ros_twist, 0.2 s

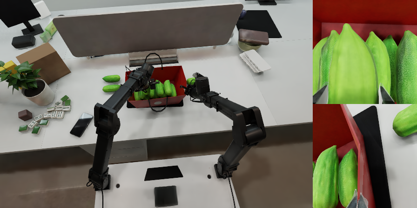R 457 -186 110, 71 28 -65, -15 -84 -53, 3. L 494 57 117, 46 -4 -89, 3 -100 6, 51. Camera -99 29 918, 50 -3 -86, -9 -100 -2

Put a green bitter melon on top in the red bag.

right_twist: {linear: {x: 0.000, y: 0.000, z: 0.000}, angular: {x: 0.00, y: 0.00, z: 0.00}}
right_gripper: {position: 0.000}
left_twist: {linear: {x: 0.000, y: 0.000, z: 0.007}, angular: {x: 0.01, y: 0.02, z: 0.01}}
left_gripper: {position: 0.011}
